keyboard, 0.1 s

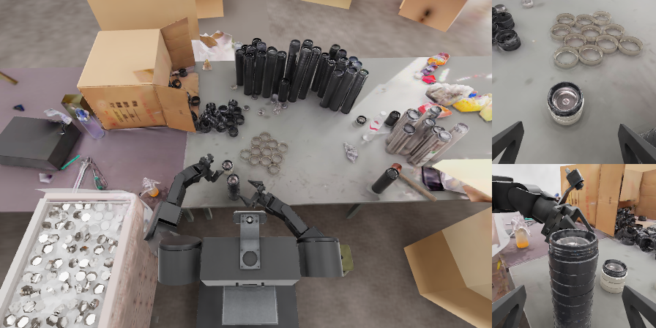R -3 1149 561, -83 0 56, 56 0 83, 87. L -149 1170 698, 64 51 57, 67 -1 -74, 85. Camera 1311, 0 85 52, 100 0 0

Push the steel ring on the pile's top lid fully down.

-
